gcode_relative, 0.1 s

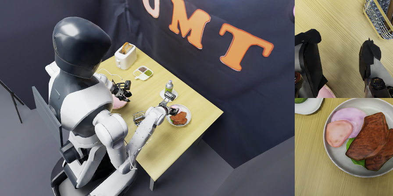R 455 -229 219, 81 16 -57, 18 -98 -2, 120. L 295 38 187, 51 -53 -68, -72 -70 1, 33. Camera -118 -613 1256, 39 43 -81, 74 -67 0

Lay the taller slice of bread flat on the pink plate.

T2 G91 G1 X15.0 Y22.9 Z4.6 A0.0 B0.2 C3.1 S34.6
